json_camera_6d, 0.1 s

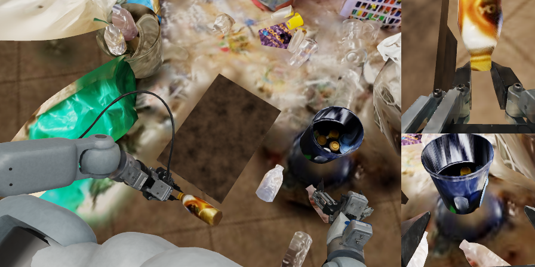R 374 136 965, 26 -56 79, 95 30 -11, 101. L -62 178 1044, 59 43 69, -51 85 -9, 21. Camera 1189, 0 -29 -96
{"right": {"position": [0.374, 0.136, 0.965], "rotation": [0.176, -0.774, -0.608, 0.948, 0.299, -0.107], "gripper": 0.101}, "left": {"position": [-0.062, 0.178, 1.044], "rotation": [0.623, 0.299, -0.723, -0.513, 0.854, -0.088], "gripper": 0.021}}

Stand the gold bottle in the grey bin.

{"right": {"position": [0.374, 0.136, 0.965], "rotation": [0.180, -0.773, -0.609, 0.948, 0.302, -0.104], "gripper": 0.101}, "left": {"position": [-0.060, 0.163, 1.024], "rotation": [0.614, 0.334, -0.715, -0.558, 0.825, -0.093], "gripper": 0.000}}
